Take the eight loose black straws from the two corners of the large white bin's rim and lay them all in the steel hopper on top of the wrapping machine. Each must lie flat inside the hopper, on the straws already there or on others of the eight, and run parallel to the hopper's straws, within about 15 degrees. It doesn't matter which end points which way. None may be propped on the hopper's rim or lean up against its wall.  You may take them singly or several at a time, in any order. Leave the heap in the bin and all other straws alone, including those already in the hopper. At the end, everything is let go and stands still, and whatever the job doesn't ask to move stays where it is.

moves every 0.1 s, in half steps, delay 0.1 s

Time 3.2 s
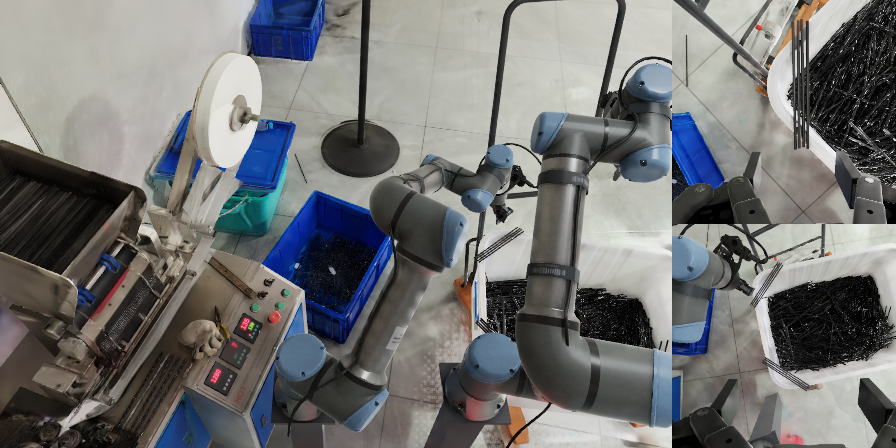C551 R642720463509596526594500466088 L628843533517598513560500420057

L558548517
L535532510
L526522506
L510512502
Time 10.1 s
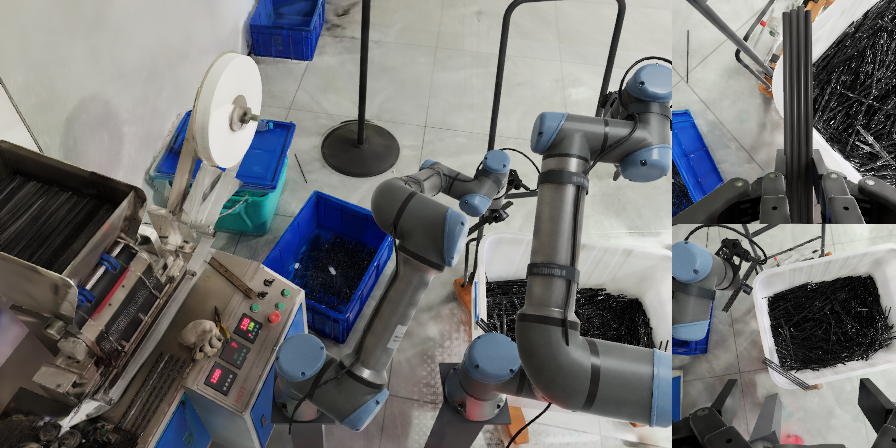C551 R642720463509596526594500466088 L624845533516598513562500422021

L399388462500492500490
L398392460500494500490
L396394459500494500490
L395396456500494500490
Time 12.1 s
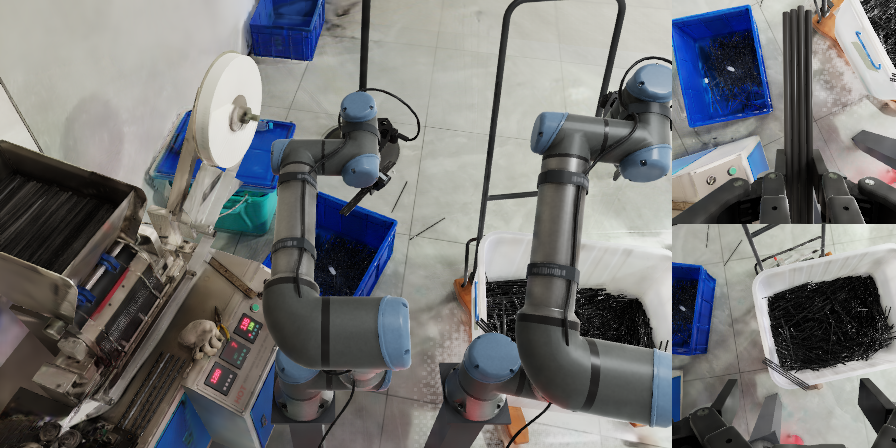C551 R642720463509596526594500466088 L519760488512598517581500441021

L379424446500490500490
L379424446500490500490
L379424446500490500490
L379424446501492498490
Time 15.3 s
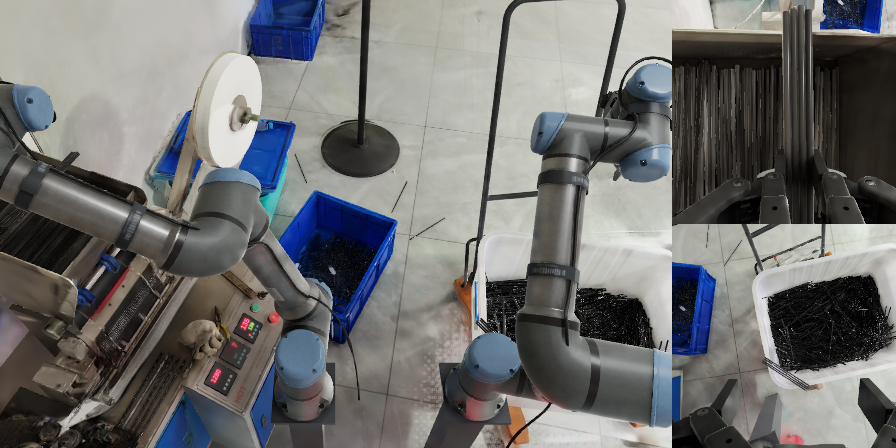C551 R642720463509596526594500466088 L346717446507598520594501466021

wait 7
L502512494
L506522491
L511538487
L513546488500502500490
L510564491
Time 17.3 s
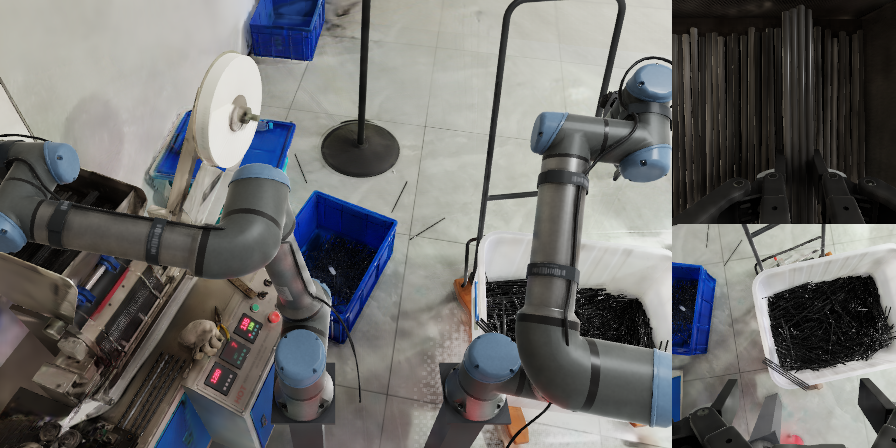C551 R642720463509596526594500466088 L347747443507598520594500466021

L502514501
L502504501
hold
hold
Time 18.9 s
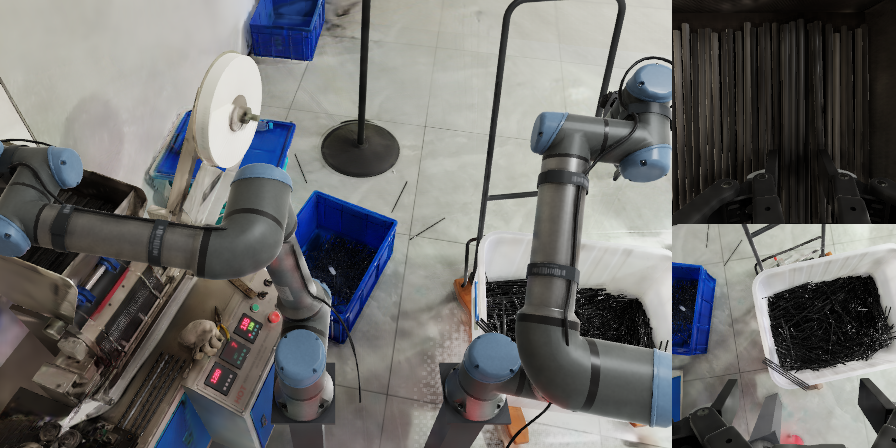C551 R642720463509596526594500466088 L348749443507598520594500465033

hold
hold
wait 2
L500488500500500500504
L500478500
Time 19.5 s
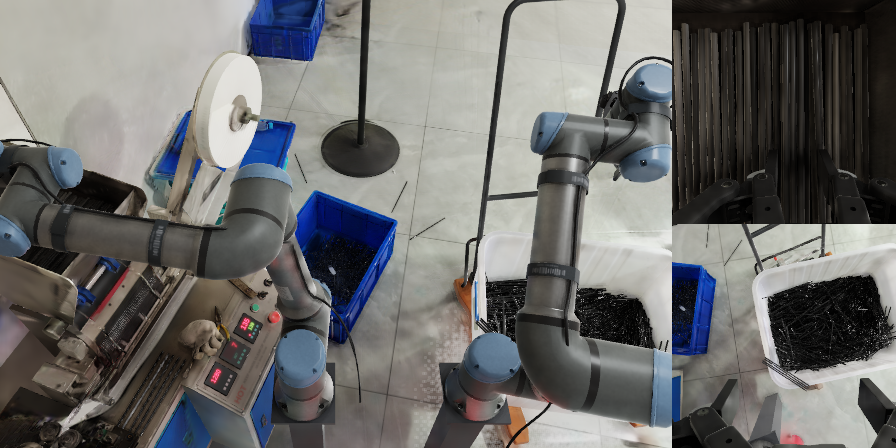C551 R642720463509596526594500466088 L348749443507598520594500465033

L500452500500500500508
L498438499
L498410499500500500507
L498396499
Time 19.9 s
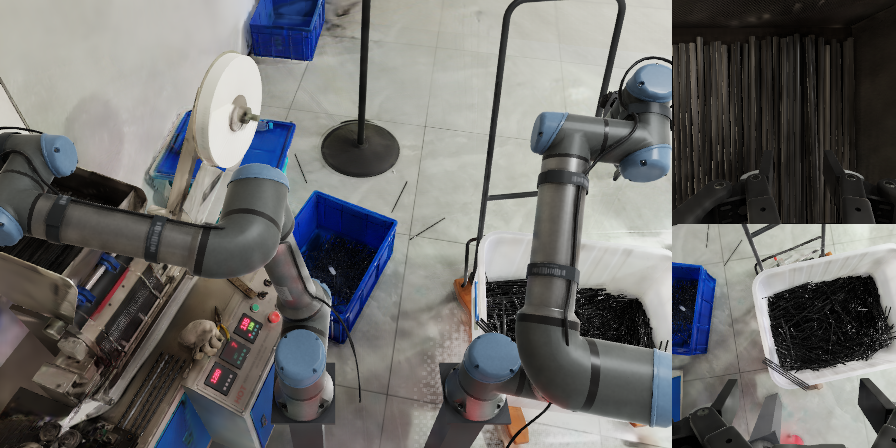C551 R642720463509596526594500466088 L348740443507598520594500465041

L511374500500500500506
L521362502
L565380504500504500507
L600404507500510500500
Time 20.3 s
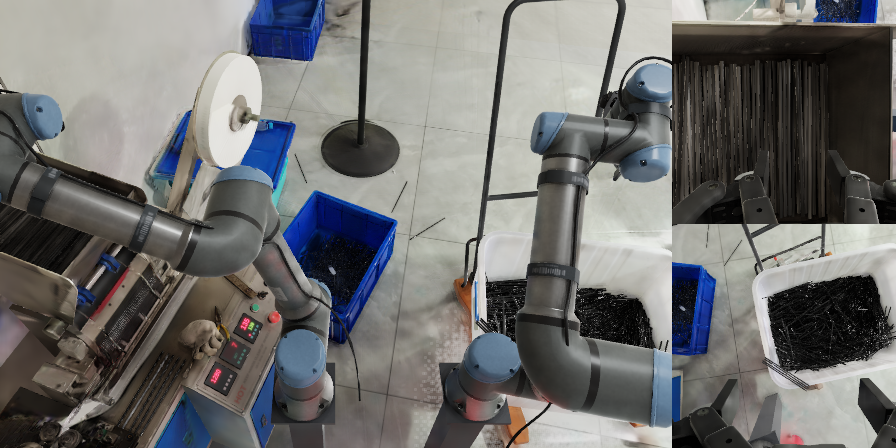C551 R642720463509596526594500466088 L351717443507598520594500465047

L638452510500518500507
L646474511499520502500
L655498510499522502500
L655500512499524502500
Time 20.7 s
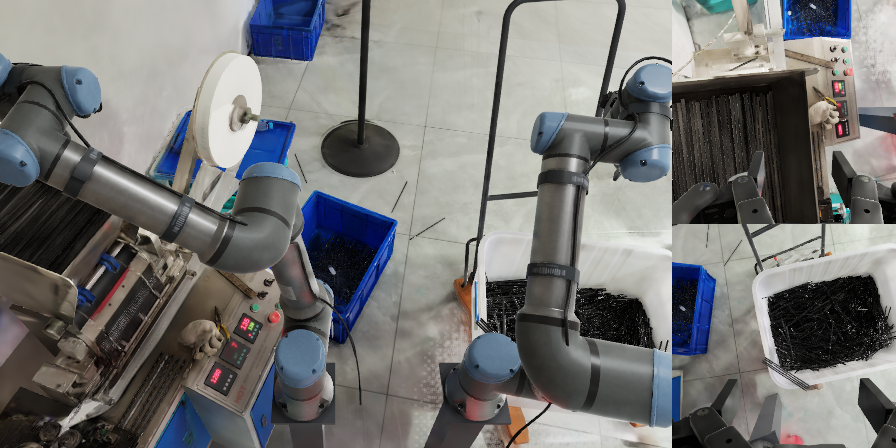C551 R642720463509596526594500466088 L375708445509598519589500455054

L655508512500526500500
L654510514499528502500
L654520514499528502500
L652524517499530502500
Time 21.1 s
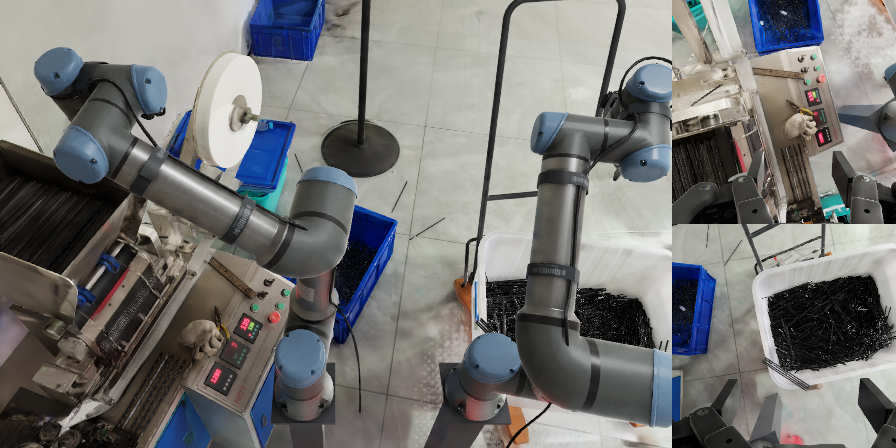C551 R642720463509596526594500466088 L403709447511598517581501441054

L649536520500532500500
L646542521499534502500
L642554522501534503500
L640558525501534503500
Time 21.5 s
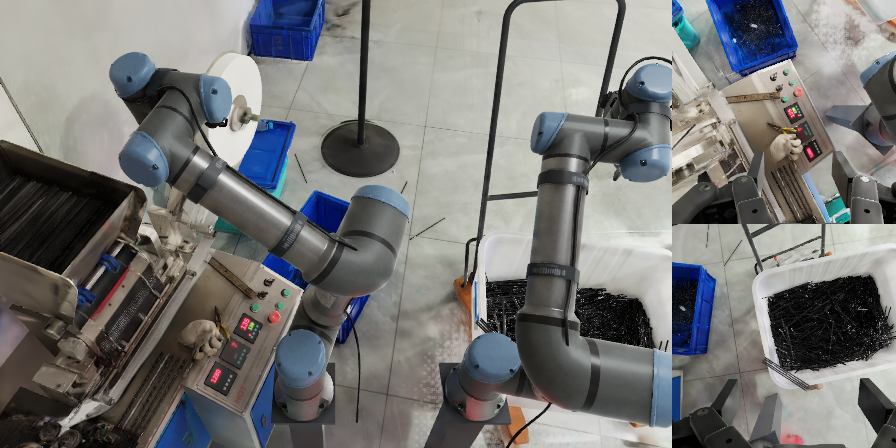C551 R642720463509596526594500466088 L431716451514598514567501426054

L635566528500536500500
L635570530499536502500
L630578530499536502500
L628582531501536503500
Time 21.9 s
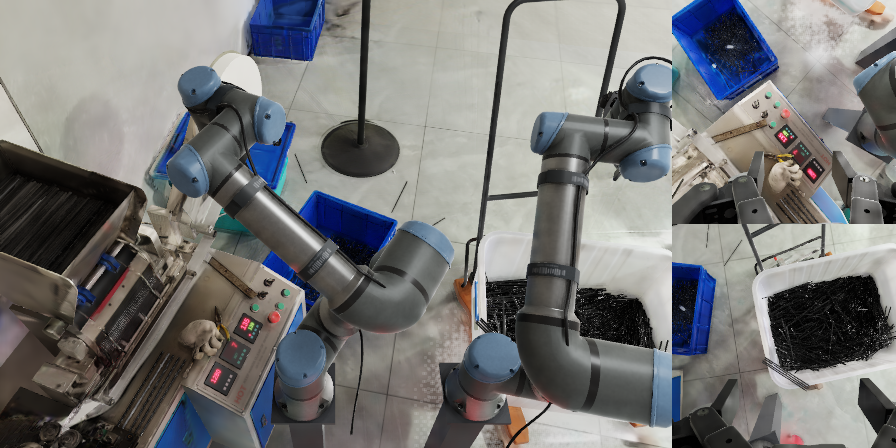C551 R642720463509596526594500466088 L456728456516598511548502412054

L624586534500538500500
L622588533499538502500
L620592534499538502500
L618594534499538502500
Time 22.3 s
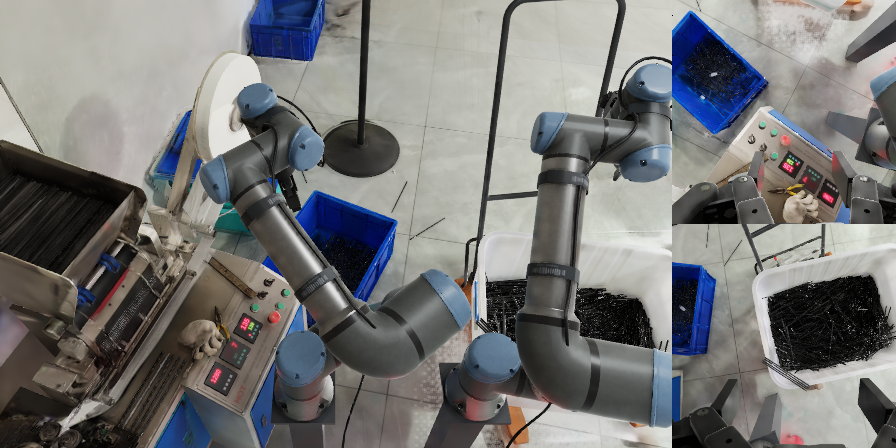C551 R642720463509596526594500466088 L479744462517598506526502403054

L615596535500538500500
L615596537499538502500
L615598537499538502500
L615598535499538502500
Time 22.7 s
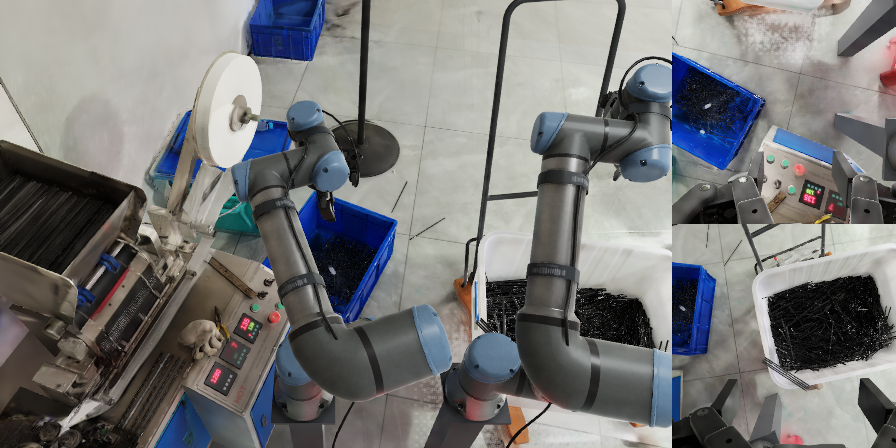C551 R642720463509596526594500466088 L500761468517599502501502400054

L617598531500538500500
L617596529499538502500
L620596524499536502500
L619596519499536502500
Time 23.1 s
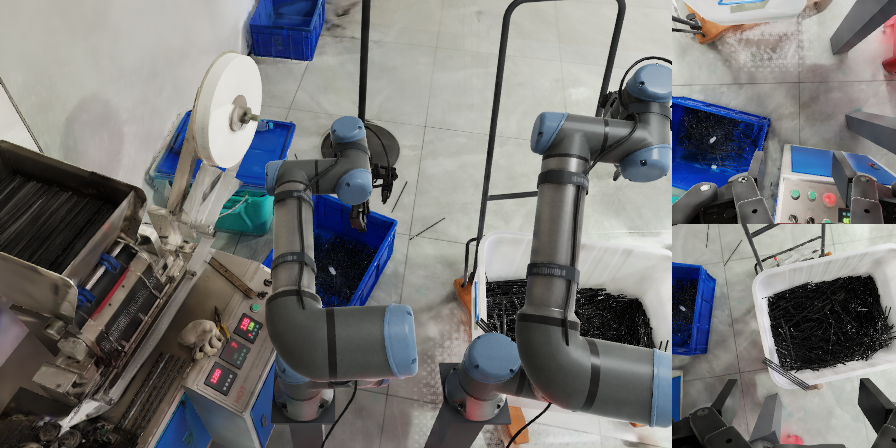C551 R642720463509596526594500466088 L522779474516599498477502403054

L622596512500534500500
L623594505499534502500
L624592497499532502500
L624592491499532502500
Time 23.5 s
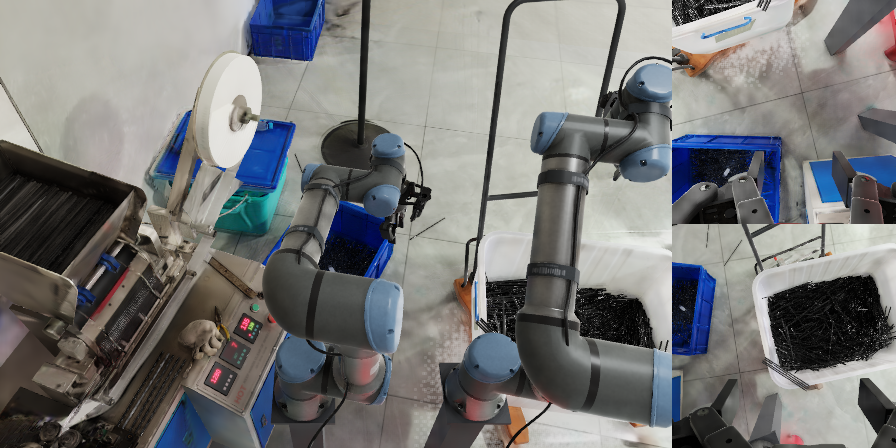C551 R642720463509596526594500466088 L544796477514599495456502410054

L627590484499532502500
L627588479499530502500
L627584473499528502500
L625582468500526500500
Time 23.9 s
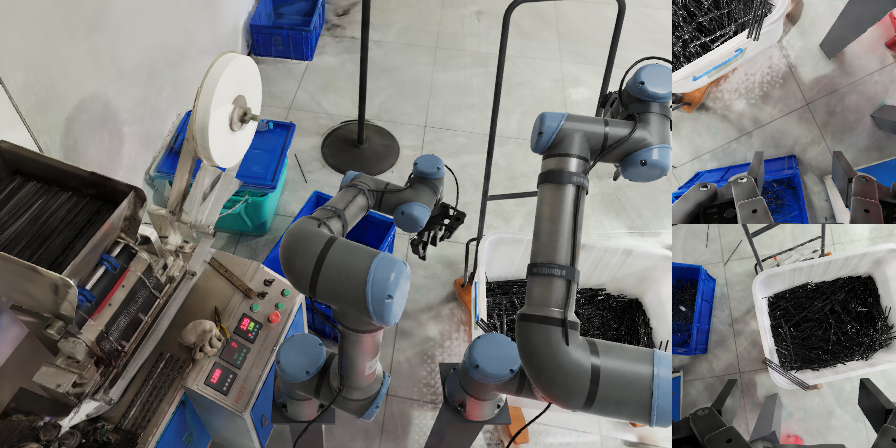C551 R642720463509596526594500466088 L568813473512599492439501421054

L626578458500526500500
L626576453500524500500
L627574445499522502500
L624572442499520502500
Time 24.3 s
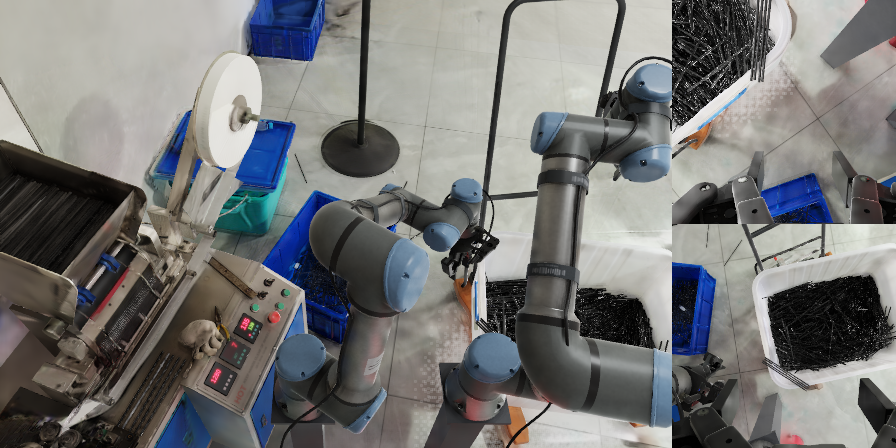C551 R642720463509596526594500466088 L591827466510599490427501432054

L622570436499514502500
L618566435500510500500
L605558441
L594550447
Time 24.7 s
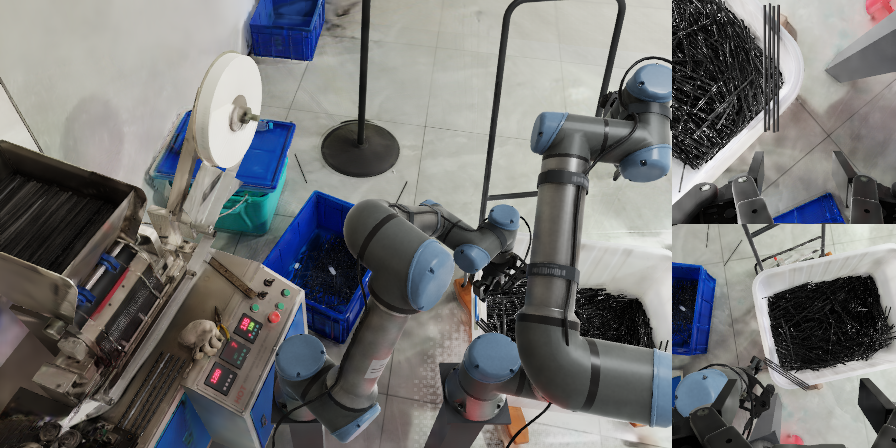C551 R642720463509596526594500466088 L613839454508599489421500439054

L572540460
L561534466
L539522479
L526514484
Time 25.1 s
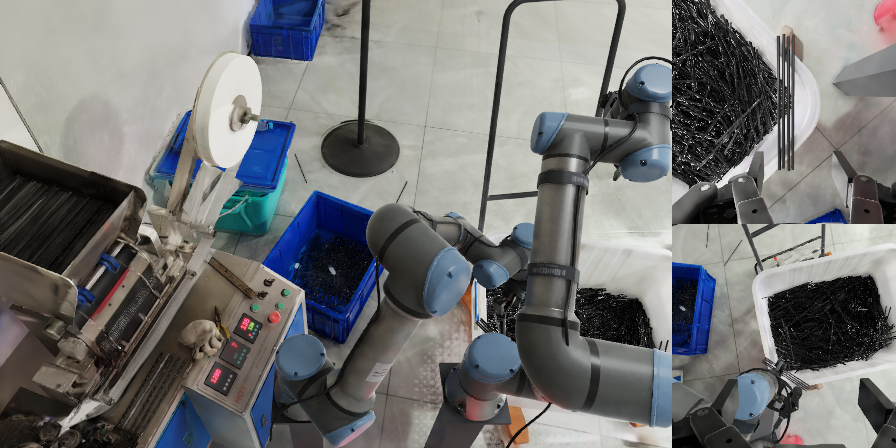C551 R642720463509596526594500466088 L626846447508599489421500439054

L511506494
L505504498
hold
hold
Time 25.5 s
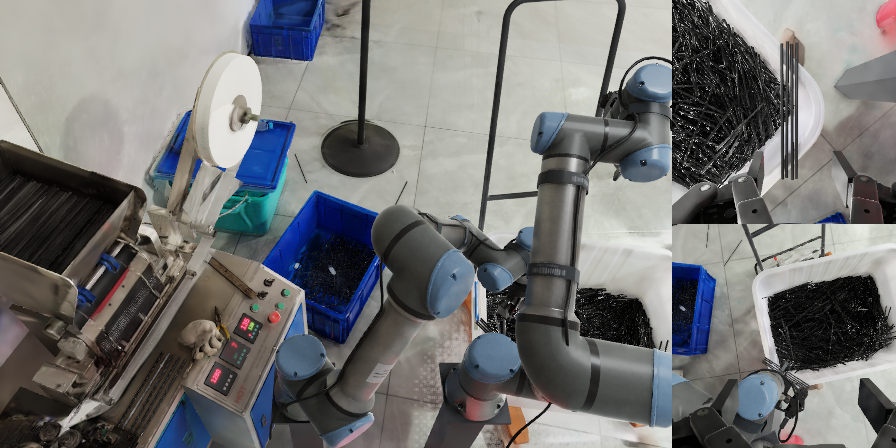C551 R642720463509596526594500466088 L628847446508599489421500439054

hold
L503516499500500500492
L503530499500500500492
L504550495500500500493
L504560495
L505576493
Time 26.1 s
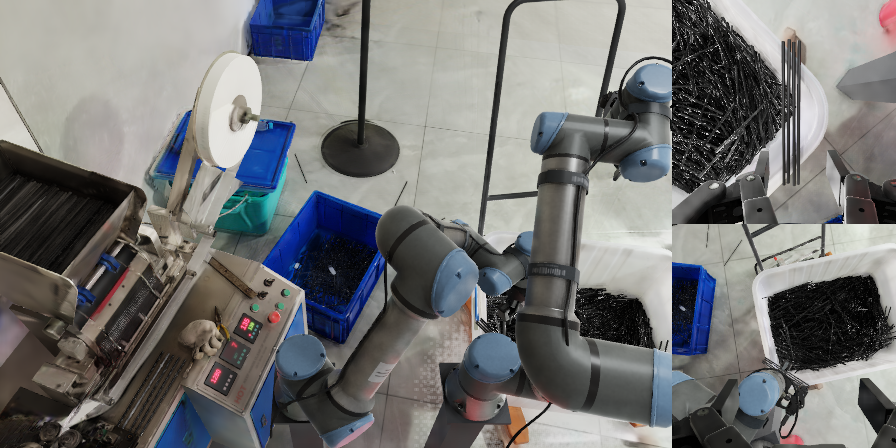C551 R642720463509596526594500466088 L629853445509599489421500439047

L507586494
L507594492
L508596490
L508594490500502500500
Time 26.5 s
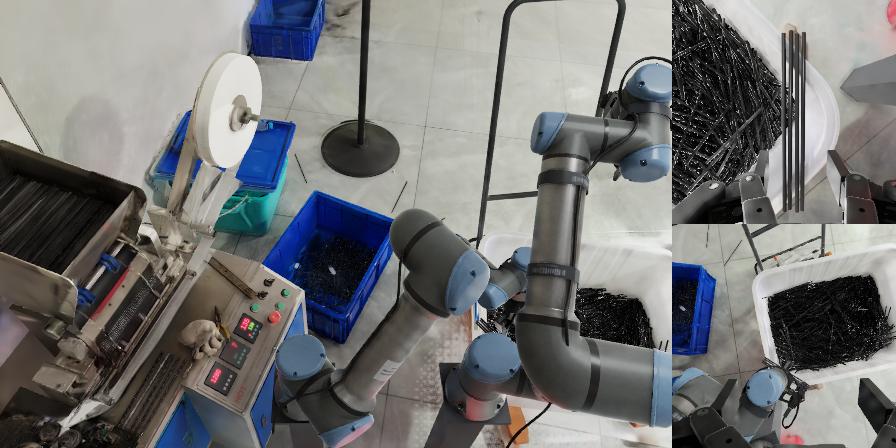C551 R642720463509596526594500466088 L630869444509599489421500439047

L508592490
L507580492
L507570492
L505552493
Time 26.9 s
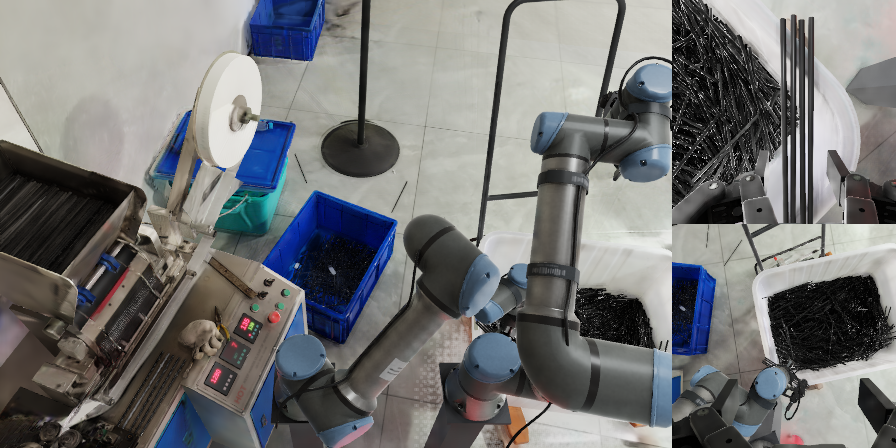C551 R642720463509596526594500466088 L632885443508599489420500440047

L504544495
L501526496
L501518498
L501506498
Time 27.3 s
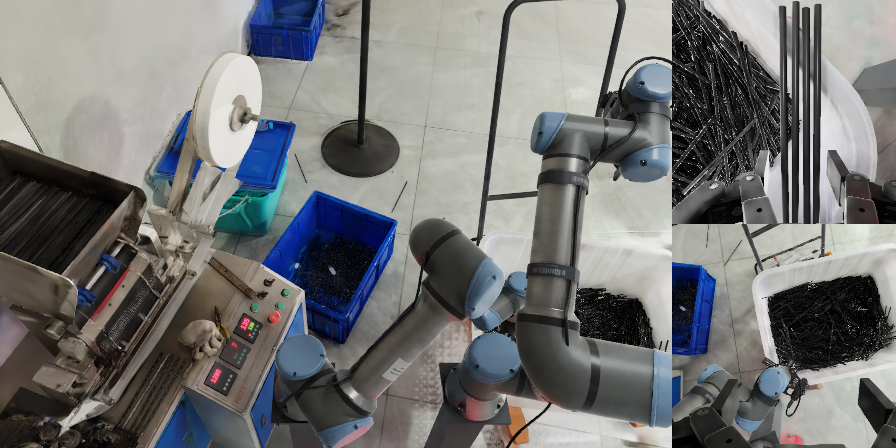C551 R642720463509596526594500466088 L632892442508599489420500440047

hold
hold
hold
L500500500500500500460
